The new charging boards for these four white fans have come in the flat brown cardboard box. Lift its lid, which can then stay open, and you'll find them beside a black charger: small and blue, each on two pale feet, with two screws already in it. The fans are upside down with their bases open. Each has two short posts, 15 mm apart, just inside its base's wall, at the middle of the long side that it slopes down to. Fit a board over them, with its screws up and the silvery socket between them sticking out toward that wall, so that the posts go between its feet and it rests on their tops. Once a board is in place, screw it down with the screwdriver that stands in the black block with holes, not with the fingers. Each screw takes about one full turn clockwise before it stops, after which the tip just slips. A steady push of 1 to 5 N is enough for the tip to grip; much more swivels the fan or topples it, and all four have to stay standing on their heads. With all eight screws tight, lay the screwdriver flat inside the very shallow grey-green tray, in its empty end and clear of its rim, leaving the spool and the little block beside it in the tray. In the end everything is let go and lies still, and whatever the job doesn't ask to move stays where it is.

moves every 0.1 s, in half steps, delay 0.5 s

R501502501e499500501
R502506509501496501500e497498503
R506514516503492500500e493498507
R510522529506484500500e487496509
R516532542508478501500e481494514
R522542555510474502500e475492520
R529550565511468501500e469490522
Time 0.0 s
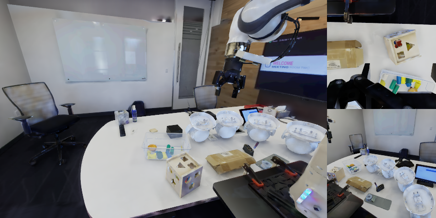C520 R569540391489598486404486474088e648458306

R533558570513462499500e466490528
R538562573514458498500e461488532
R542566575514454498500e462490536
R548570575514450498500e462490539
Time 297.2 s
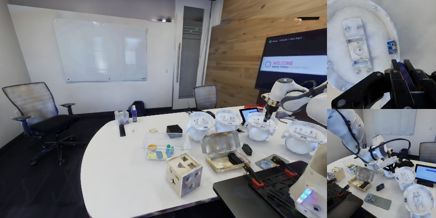C520 R698605481519591536435540435014e703490358

R502502490527638554490
R502502490527638554490
R502502490527638554490
R502502490527638554490
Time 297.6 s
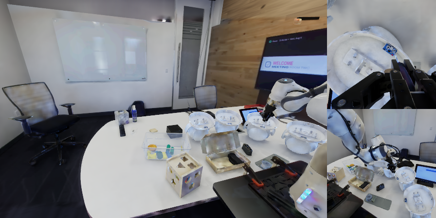C520 R698605481519591537402520500014e703490358

R502502490527638554490
R502502490527638554490
R502502490527640554490
R502502490527640554490
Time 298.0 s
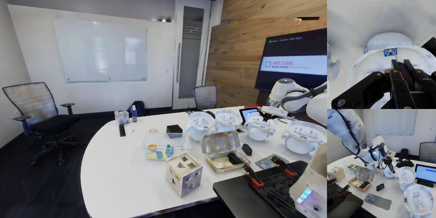C520 R698605481518591537425489565014e703490358

R502502490518600538490
R502502490509560522490
R497478481502528509490
R492456473500512503490
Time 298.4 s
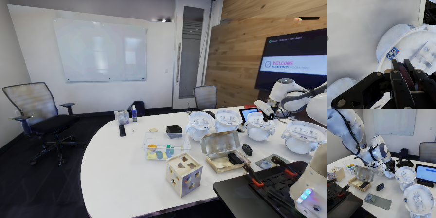C520 R698605482518591537490464593014e703490358

R492460475497500497490
R490470477493490493490
R490488480491482490490
R488500484488478489490
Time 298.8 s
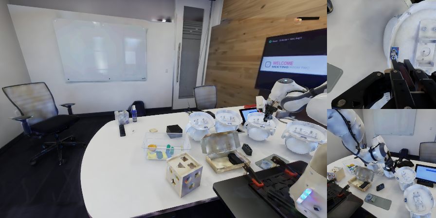C520 R698605482518591537541459581014e703490358

R491500484489482491490
R492500485482446476490
R495500483475408460490
R498500483469378447490
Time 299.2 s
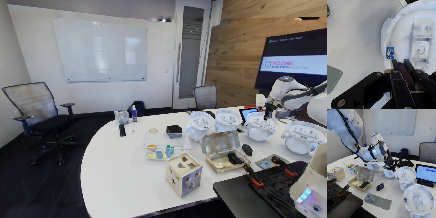C520 R697602482518590539542457580014e702488357

R498500483468370446490
R500500482473400457490
R500500482474396456490
R500500482470384451490
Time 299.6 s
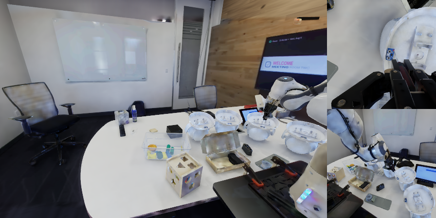C520 R696602482518590539525458587014e702488357

R501500483469374447490
R501498483474402459490
R501498483474398456490
R501498483470386451490
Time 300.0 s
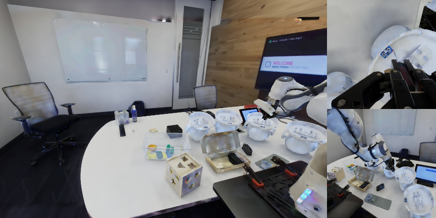C520 R696602482518591538464470588014e702488357

R501498483469374447490
R501498483474402459490
R500498484483440475490
R501498486488470487490
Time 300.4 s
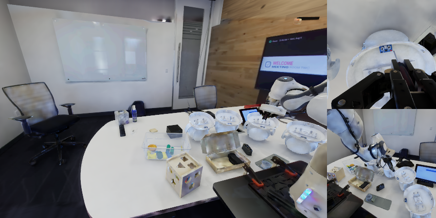C520 R696602482518591538418493557014e702488357

R501498486491484492490
R501498486493490495490
R501498486493492495490
R501496486495496497490
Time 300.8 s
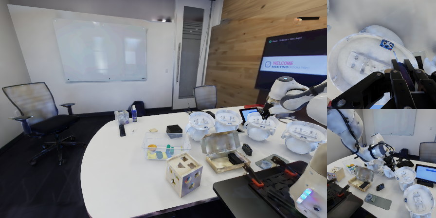C520 R696602482519591538402517508014e702488357

R498496489
R496498490
R496500493
R496500496
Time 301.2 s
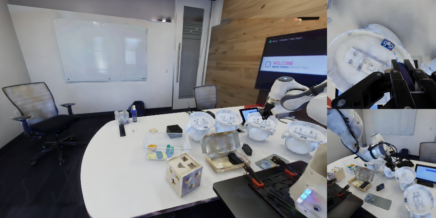C520 R696602482519591538402521499014e702488357

hold
hold
hold
hold
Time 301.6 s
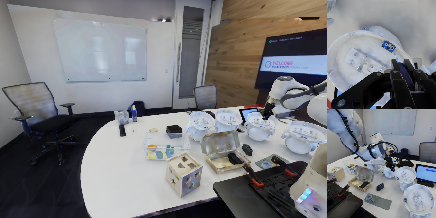C520 R696602480519591536403522497014e702488356

hold
R505504503e503504503
R509516508e505514509
R514522509e508518512
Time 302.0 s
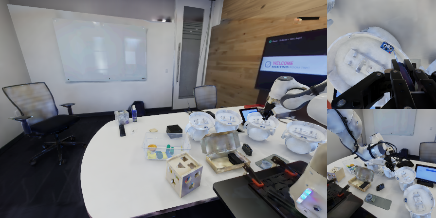C520 R696602480519591536402522497014e702488356

R512520511e508518512
R512516513
R509510516
R507508517
R506508516
R508508515
R506506513
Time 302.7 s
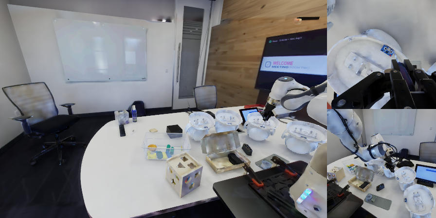C520 R696603479519592535402521497014e703489356

R504504510
R501502507
R500500503
hold
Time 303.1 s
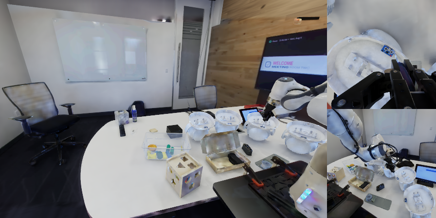C520 R697604480519592535402521497014e703490356

hold
R500502500
R501506501
R500506503
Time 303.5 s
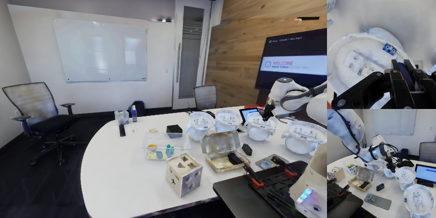C520 R698605481519591536403522497014e703490357

R500504503
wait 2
R499502501509538516490
R500502500517576531490
R500502500523606544490
R500502500526620547490
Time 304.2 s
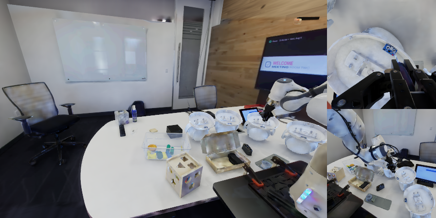C520 R698605481520591536403522496014e703491358

R500502500527624551490
R501502499527628551490
R501502499527628551490
R503502497527630551490
R503502497527630551490
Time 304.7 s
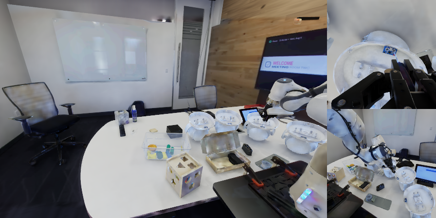C520 R698605482519591536406507533014e703491358

R503502497527630551490
R506502498527630551490
R506502498527630551490
R506502498519592537490
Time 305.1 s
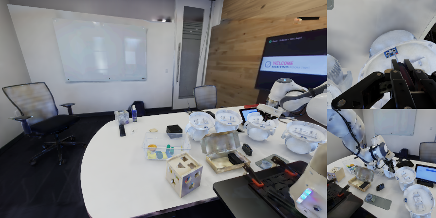C520 R698605482519591536446479582014e703491358

R504502496511554522490
R499480487504526510490
R494456478502514506490
R500460479500504500490
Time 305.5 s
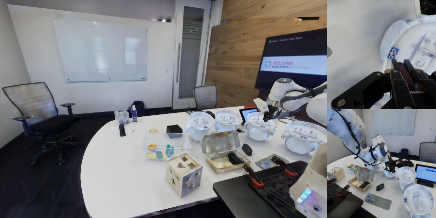C520 R698605482519591536513461591014e703491358

R504472475497498497490
R509490471493490495490
R509500471492486494490
R510502472492484494490
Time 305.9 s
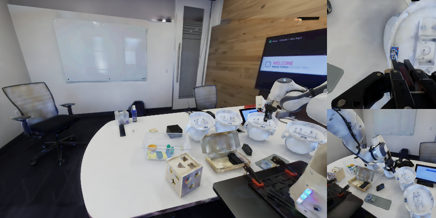C520 R698605482519591537542459581014e703491358

R507504475493488495490
R504502478486448481490
R500500479477410465490
R497498481471384456490
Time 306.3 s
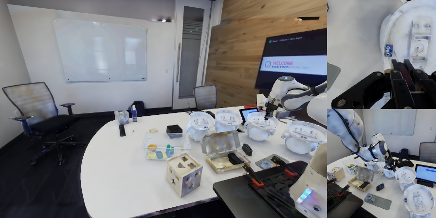C520 R699601482519591538541458581014e703490356

R497496481477406465490
R497496481475398460490
R497496481473388457490
R497496481478410466490
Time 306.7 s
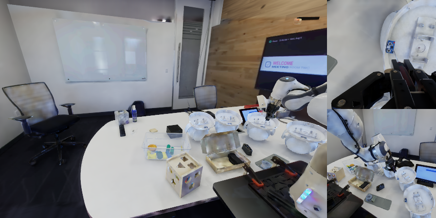C520 R701602481520591537525459588014e703490356

R497496481478402463490
R495496483475392460490
R494496484479412468490
R494496484477402465490
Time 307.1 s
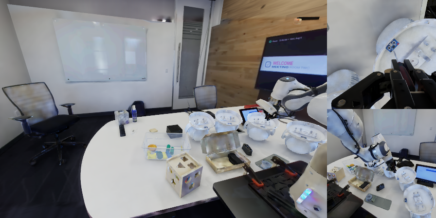C520 R701602481520591537461473588014e704490355

R492496485475392460490
R492496485479412468490
R492496485477402465490
R494496487475392460490
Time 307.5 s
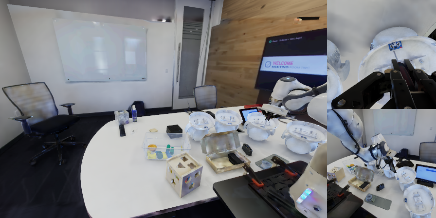C520 R701602481520591536420494559014e704490355

R494496487479410468490
R494496487477400465490
R492494488475392460490
R492494488479412468490
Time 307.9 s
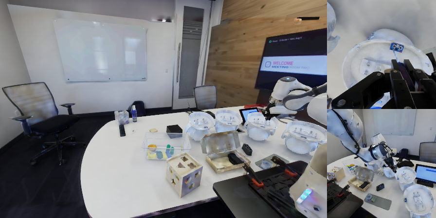C520 R701602481521591536403514521014e704490355

R492494488477402465490
R492494488475392460490
R492494488479412468490
R492494488477402465490
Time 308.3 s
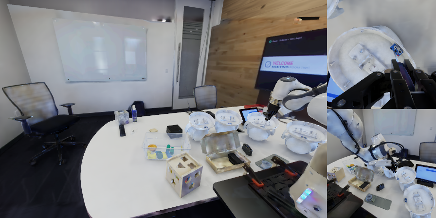C520 R701603480521591536410532470014e704490355

R492494488474388459490
R492494488470374454490
R492494488477402465490
R492494488474396462490
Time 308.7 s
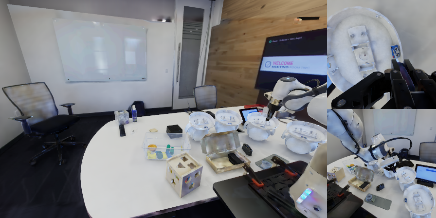C520 R701603480521591537444542428014e704490355

R494494487471384456490
R494494487470374451490
R492494488477402465490
R492494488475398463490
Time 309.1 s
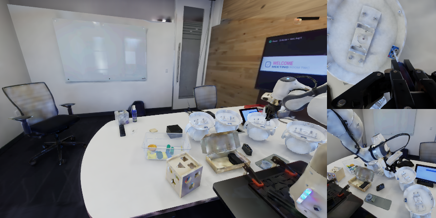C520 R701603481521591537499538407014e704490355

R492494488473386457490
R494494487470374451490
R494496487477404465490
R494496487475398463490
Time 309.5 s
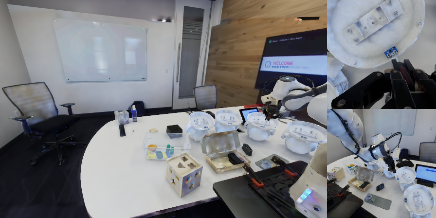C520 R702603481521591537557520420014e704490355

R494496487473386457490
R492496485479412468490
R492496485486446481490
R492494485493474493490
